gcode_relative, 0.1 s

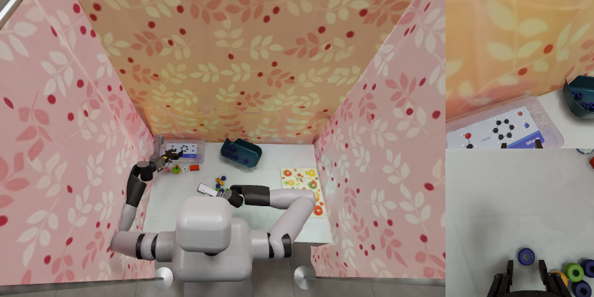R 278 33 41, 20 46 -87, 91 -42 0, 36. L 532 217 149, 68 -47 -56, -43 -88 20, 41. Camera -90 -34 1338, 47 0 -88, -1 -100 0

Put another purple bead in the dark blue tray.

T1 G91 G1 X2.0 Y2.8 Z-4.6 A-0.2 B-0.4 C-0.4 S36.5
T2 G91 G1 X0.0 Y0.0 Z0.0 A0.0 B0.0 C0.0 S42.2
